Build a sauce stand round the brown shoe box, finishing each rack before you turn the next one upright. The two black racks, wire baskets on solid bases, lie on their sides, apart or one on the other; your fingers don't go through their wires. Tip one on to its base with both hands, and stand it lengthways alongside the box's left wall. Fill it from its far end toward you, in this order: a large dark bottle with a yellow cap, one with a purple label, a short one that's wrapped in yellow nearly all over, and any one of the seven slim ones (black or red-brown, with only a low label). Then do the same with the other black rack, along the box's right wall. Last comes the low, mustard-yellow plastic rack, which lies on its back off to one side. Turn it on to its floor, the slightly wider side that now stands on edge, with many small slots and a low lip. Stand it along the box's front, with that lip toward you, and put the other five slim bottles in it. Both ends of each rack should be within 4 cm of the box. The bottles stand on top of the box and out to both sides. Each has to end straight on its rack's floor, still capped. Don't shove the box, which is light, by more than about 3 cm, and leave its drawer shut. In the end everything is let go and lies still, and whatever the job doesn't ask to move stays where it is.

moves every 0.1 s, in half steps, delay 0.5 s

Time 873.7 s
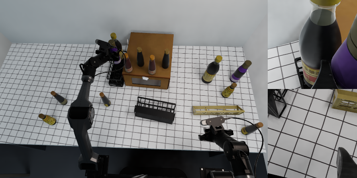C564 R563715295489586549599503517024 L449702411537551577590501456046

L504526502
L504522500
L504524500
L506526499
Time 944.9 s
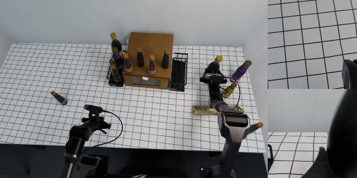C564 R590730386510513599599500490062 L435715313513585552596502473000

R499408506522500498490
R499408508524498497490
R499408508524498497490
R499408508524498497490
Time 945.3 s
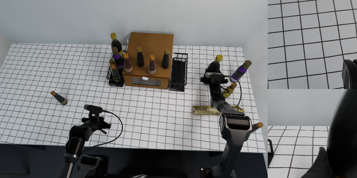C564 R590730385510522597599501489062 L435715313513585552596502473000

R499418508522500498490
R499440508518500498490
R499466506512500499490
R500488504
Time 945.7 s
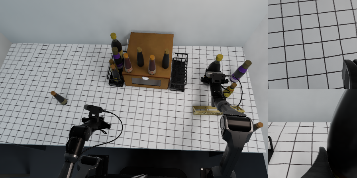C564 R590729384510525596599501489062 L435715313513585552596502473000

hold
R500504500
hold
R483492514498494500490
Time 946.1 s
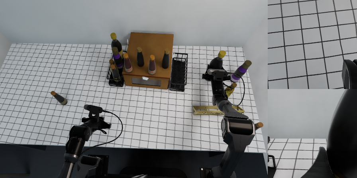C564 R590719385510516598599501490062 L435715313513585552596502473000

R466480524498486500490
R450468536498480500490
R436466539498474500490
R430466540496474498490
R430468540496476498490
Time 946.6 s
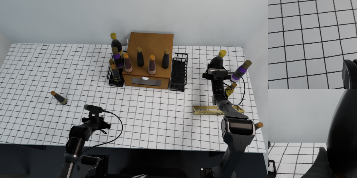C564 R590717386510514599599501490062 L435715313513585552596502473000

R434472541494478499490
R436476541494480499490
R438484541492482499490
R436486541492482499490
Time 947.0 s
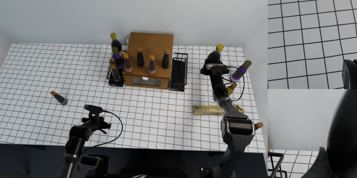C564 R584711391501512599600501499062 L435715313513585552596502473000

R434488541492484501490
R434490541492486501490
R434490539492488501490
R438492537494490499490
